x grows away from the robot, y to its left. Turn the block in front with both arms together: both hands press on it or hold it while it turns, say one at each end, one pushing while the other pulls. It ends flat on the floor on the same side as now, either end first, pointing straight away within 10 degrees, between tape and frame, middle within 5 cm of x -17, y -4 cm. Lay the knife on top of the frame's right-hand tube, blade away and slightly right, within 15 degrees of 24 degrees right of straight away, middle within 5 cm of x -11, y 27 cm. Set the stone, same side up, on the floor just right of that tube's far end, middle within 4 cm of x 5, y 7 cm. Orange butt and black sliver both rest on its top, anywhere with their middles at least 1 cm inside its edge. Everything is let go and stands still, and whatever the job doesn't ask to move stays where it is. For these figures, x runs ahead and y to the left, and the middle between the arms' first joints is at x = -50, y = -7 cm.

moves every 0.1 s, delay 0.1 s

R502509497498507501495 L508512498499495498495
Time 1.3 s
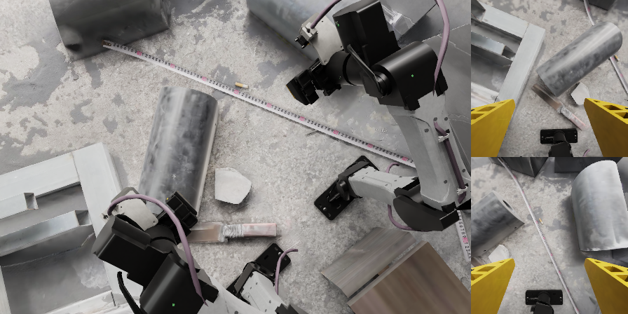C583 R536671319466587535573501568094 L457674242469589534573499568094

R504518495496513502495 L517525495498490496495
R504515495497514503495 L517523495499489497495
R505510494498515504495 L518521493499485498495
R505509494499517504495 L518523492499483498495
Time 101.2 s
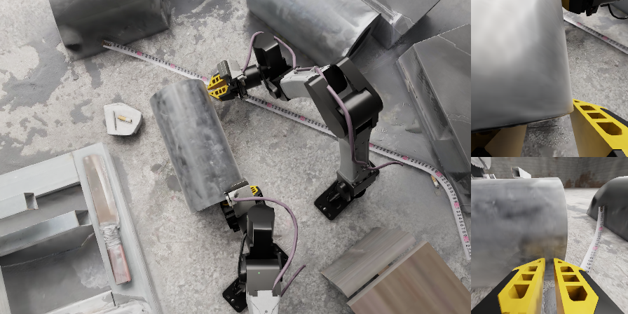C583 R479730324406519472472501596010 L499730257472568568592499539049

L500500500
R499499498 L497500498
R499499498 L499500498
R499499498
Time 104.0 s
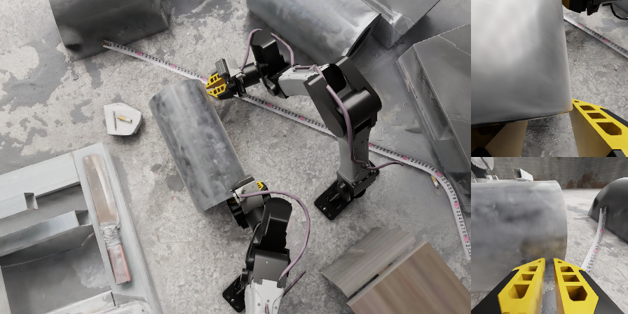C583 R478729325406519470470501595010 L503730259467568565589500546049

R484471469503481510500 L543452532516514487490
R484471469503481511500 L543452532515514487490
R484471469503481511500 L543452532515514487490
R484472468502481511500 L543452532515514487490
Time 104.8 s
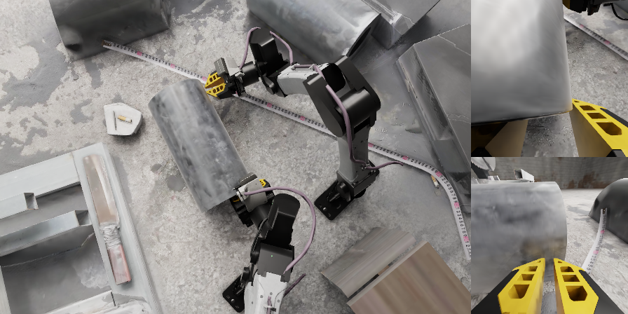C583 R478729325407518469469501595010 L505730260464568564587500550049

R484473468502481510500 L544452533515513487490
R484473468502481510500 L544452534515513487490
R484473468502481510500 L544452534516513487490
R483474469502482510500 L544452534516513487490
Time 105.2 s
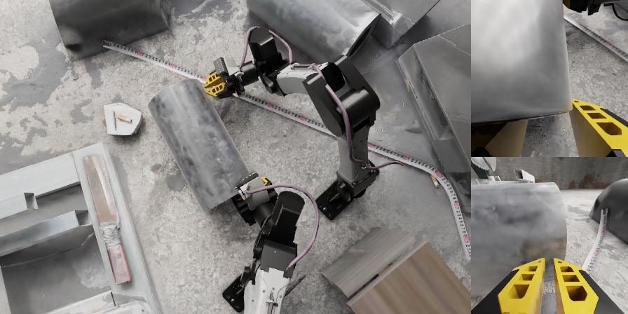C583 R477728325407518468468501595010 L506730261462568563586500552049

R483475470502483509500 L544452534516512487490
R483475470501483509500 L544452535515512487490
R483475469501484509500 L544452535515512487490
R483475469501484509500 L544452535516512487490
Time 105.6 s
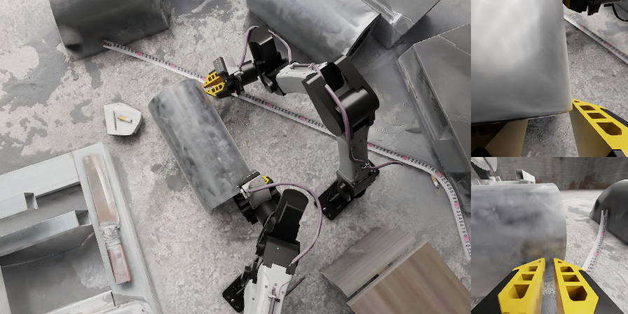C583 R477728325407517468467501595010 L507730262461568562585500553049

R483476469501484508500 L544452535516511487490
R484476468501484508500 L544452535516511487490
R483476469501484508500 L544452536516511487490
R483477468501484508500 L544452536516511487490
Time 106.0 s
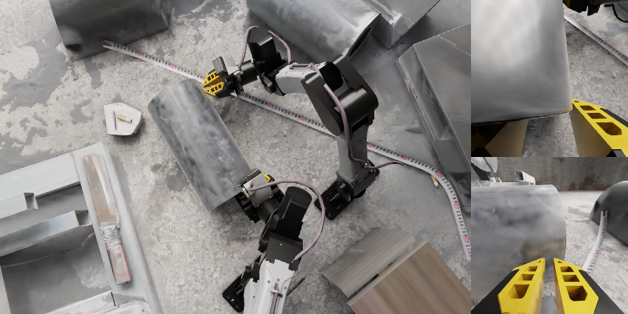C583 R476728326407517468467501595010 L507730262460568561583500555049

R484477468501484507500 L544452536516510487490
R484478468501484507500 L544452536516510488490
R484478468501484507500 L545452537516510488490
R489486478501488505500 L531467527510509492490
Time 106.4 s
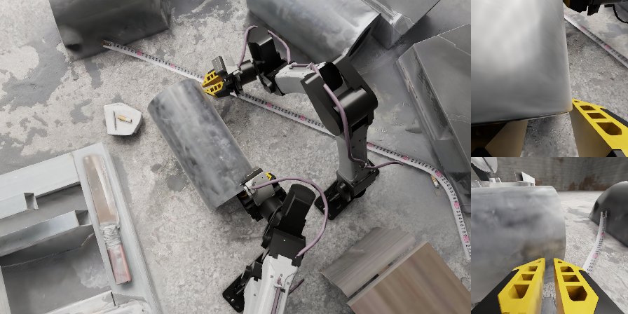C583 R476728326407517468468501595010 L508730263458568560582500557049

R494495488500493503500 L517482516505508497490
R497501494500496501500 L509490510502506500490
R500508501499500499500 L500498504499504504490
R500507501 L501498504499504504490
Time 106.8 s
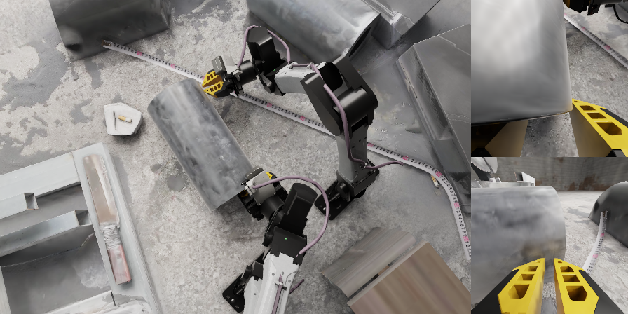C583 R476728326407517468467501594010 L509730263458568560582500557049

R500507500 L501498504499504503490
R500507500 L501498504499504503490
R500507500 L502498504499504503490
R500507500 L502498504499504503490
R500507500 L501498504499504503490
R500507500 L501498504499504503490
R500507500 L502498504499504503490
R500507500 L502498504499504503490
R500507500 L502498504499504503490
R500507500 L501498504499504503490
R500507500 L501498504499504503490
R500507500 L502498504499504503490
R498502496500498500500 L509491507503505498490
R496496491500497501500 L516484510506506493490
R495495489500496501500 L522478515508508491490
R494494486500494502500 L528471519511510488490
R493493484500494502500 L533465522512511487490
R493493482500493502500 L538460525514512485490
R492492482500491503500 L540455529516509485490
R491491481500490503500 L543451533517507486490
R491492483500491502500 L544451534517506486490
R490493484500492502500 L544451535517505487490
R490493485500494502500 L543451535517505488490
R500500500500500500500 L500500500500500500490
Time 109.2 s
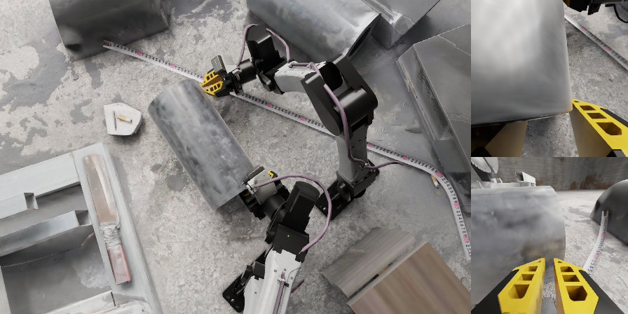C583 R476728326407517467467502594010 L509730264457569559581500559049

L500500500500500500490
L497499496
L499499496
L499499496
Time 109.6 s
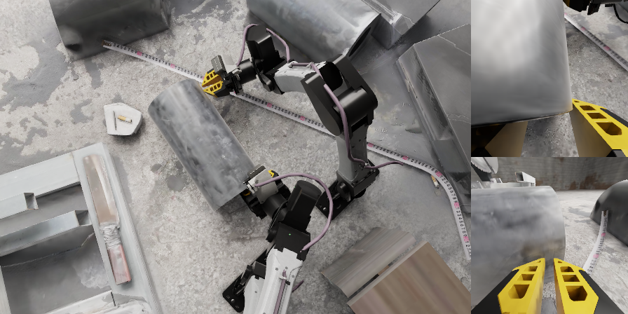C583 R476728326407517467467502594010 L510730264458569559581500559049

L499500497
L499499497
L499499497
R498498495500498501500 L507491503504503497490
R496497491500497501500 L515483510507505494490
R495496488500496501500 L521476514509506491490
R494495485499494502500 L527468519512508489490
R493494483499494502500 L532462522514509487490
R493494481499493502500 L537457525515510485490
R492494481499492502500 L540452529517508485490
R490493481500492502500 L542447532519506486490
R490494482500492502500 L543447533519505486490
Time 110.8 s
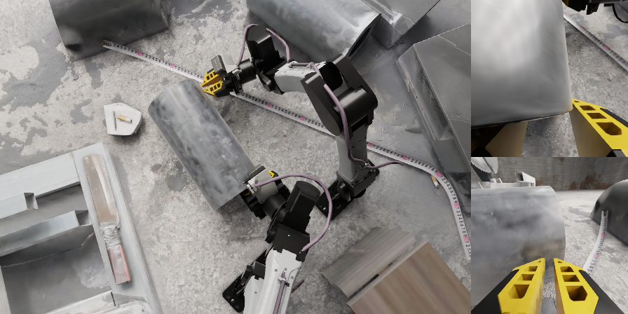C583 R476728326407517467467502594010 L510730264458569559581500559049

R490494483500493502500 L543447534519504487490
R490494484500494502500 L542447534519504488490
R490495484499495501500 L541447534519504488490
R490496484499495501500 L540447535519504489490
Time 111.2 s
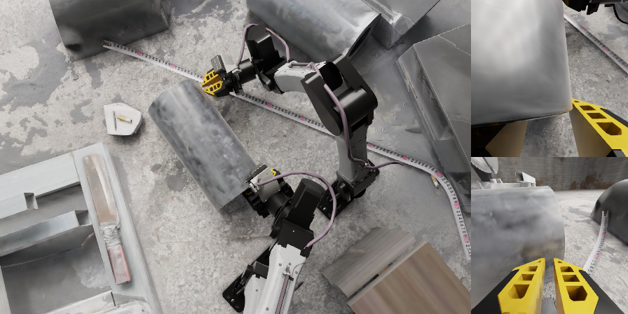C583 R476728326407517467467503594010 L512730265456569557579500561049

R490497485499496501500 L539447535519504490490
R490497485499496500500 L540448535518505490490
R490497484499497500500 L540448535518505490490
R490497484 L540448535518505490490
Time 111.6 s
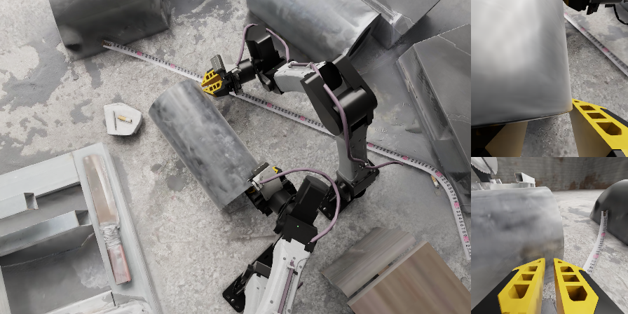C583 R475728326407517467467503594010 L513729266455569556577500563049

R490498484499498500500 L540448535518505490490
R490496483500496501500 L539448535519505490490
R500500500500500500500 L500500500500500500490
L500500500500500500490
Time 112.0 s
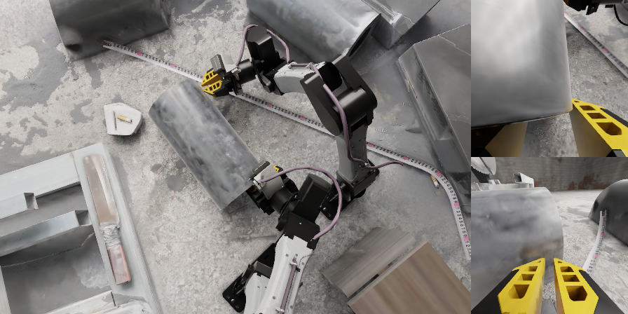C583 R475727326407517468468503595010 L513730267454569555577500564049

L498499497
L499499497
L499499497501501500535
L499499497501501500535
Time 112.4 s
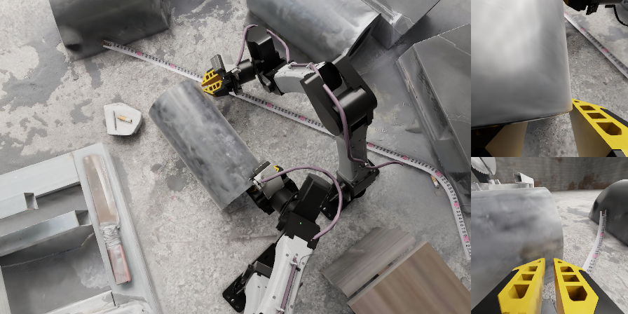C583 R475727326407517468468503595010 L514730266455570556577499564061

L498499498501500501521
L496499499
L496498499
L496498499
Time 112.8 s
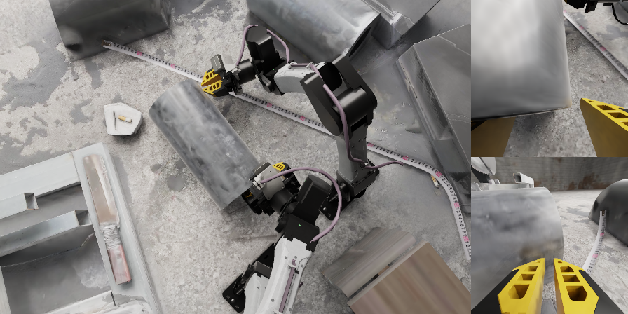C583 R475727326407517468468503595010 L514730266457571556578497563082

R500491504502500502500 L498494495499500502500
R500483509504501503500 L501489491498501502500
R501475514506502504500 L505483489498502501500
R501467519508503506500 L510476493501502499500
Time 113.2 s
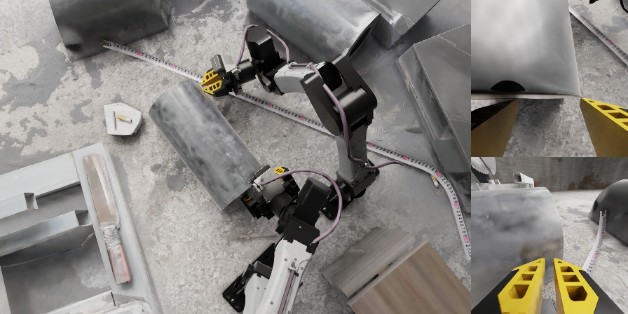C583 R475727327407516468468502595010 L514730262457574552579503561082

R504459522510504507500 L511468496503501498500
R508454524511505508500 L511464496503499498500
R515443525513506509519 L510460497503498498500
R523438527514508509519 L510459498504498497500
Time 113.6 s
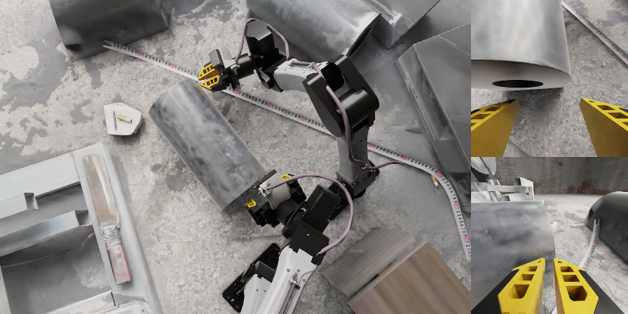C583 R474720330406514471469494595020 L517722258459576550581505559082

R524444525512508508527 L506469501505498497500
R520456519509506506519 L503480504506498498500
R516469513506505504509 L500489503504498500500
R515475511505504503500 L499490503503499501500
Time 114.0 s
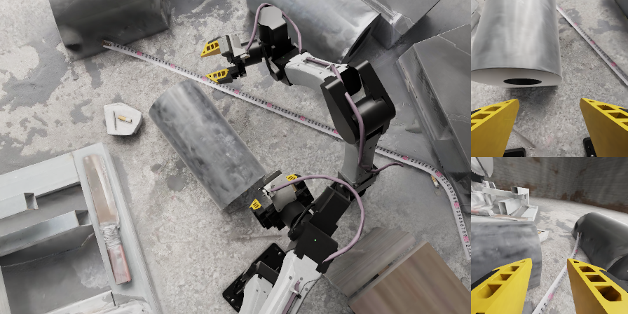C583 R478709334403511476475485596047 L519716257461577551580500560082

R515474511505504503500 L499490503503499501500
R516474511505504503500 L499490503503499502500
R515475510505504503500 L499490504504499502500
R515475510505504503500 L499490504504499502500
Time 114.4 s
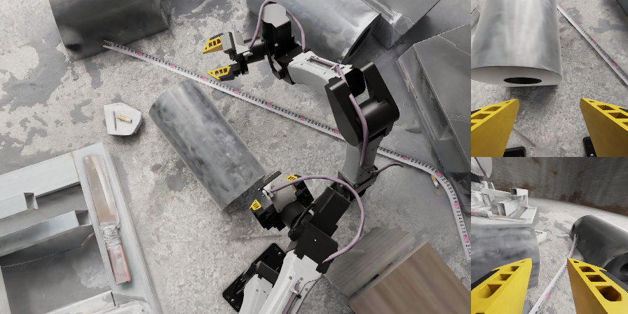C583 R479706336403510478476483596047 L520717257461577551580500560082

R514478509505504503500 L498490504503499502500
R514480509504504503500 L497490503503499502500
R513483508504503502500 L498490504503499502500
R512484507503503502500 L498490504503499502500
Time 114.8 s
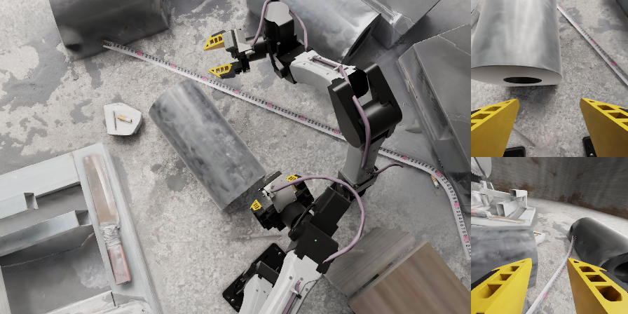C583 R480704336403510479477481596047 L520717257461577551580500560082

R512484507503503502500 L498490504503499502500
R512484507503503502500 L498490504503499502500
R512484507503503502500 L498490504503499502500
R512484507503503502500 L497492503503499502500
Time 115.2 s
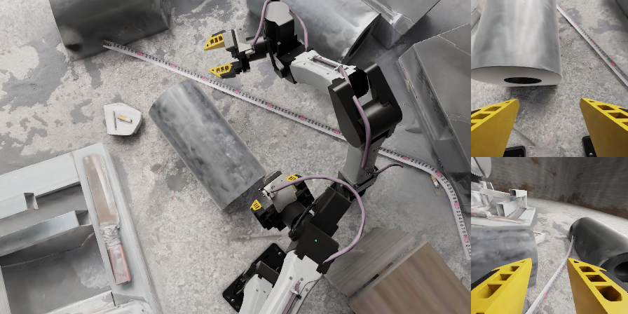C583 R480704336403510479477482596047 L520715258462577551580500560082

R512484507503503502500 L497494502503499503500
R512484507503503502500 L497496501502500502500
R509487505503502502500 L498497501
R505494501 L498497501
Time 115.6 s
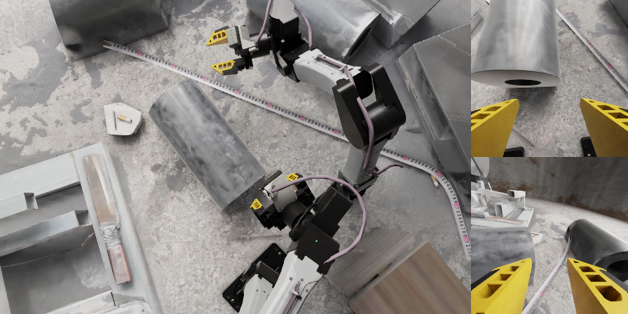C583 R482700338402509482480478596047 L520715258461576552580499561082

R502500499 L498497500
R502502499 L498497500
R502502499 L498497501
R502502499 L498497501
R502502499 L498497501
R502502499 L498498500
R501502499 L498498500
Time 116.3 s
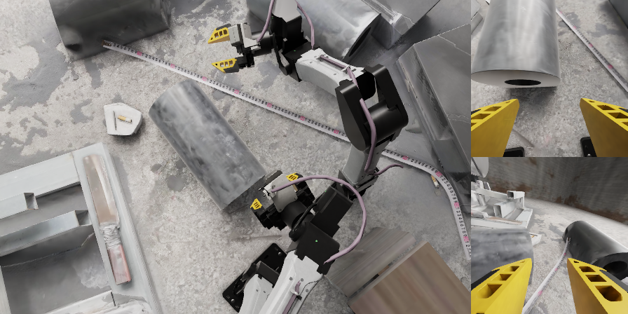C583 R482700338402508482481478596047 L520715258461576552580499561082

R501502498 L497497500
R501501498 L497498500
R501501498 L498498500
L497498500
L497498500
L497498500
L497498500
L498498500
L498498500
L498499500
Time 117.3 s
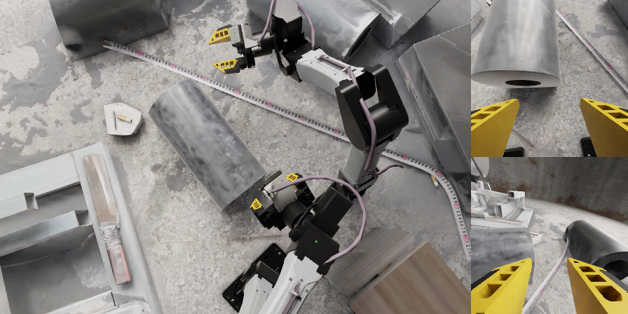C583 R483700338402508482480478596047 L519714258461576552579499561082

hold
hold
hold
hold
hold
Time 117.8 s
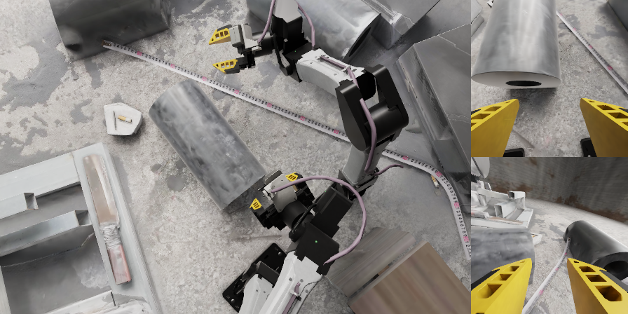C583 R483700338402508481480478596047 L519714258460575553579499561082

done
